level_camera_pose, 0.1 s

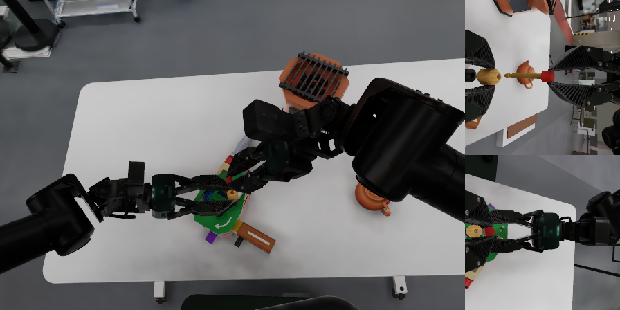R -55 619 238, -70 71 -5, -8 -1 100, 13. L -69 710 236, 96 26 7, 8 0 -100, 23. Camera 854, -8 90 42, 100 9 0
R486655309430571495492499600013 L483677309596526507508500400023

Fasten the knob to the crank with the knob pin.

R486655309430571495492499600000 L482678309596526507508500400000
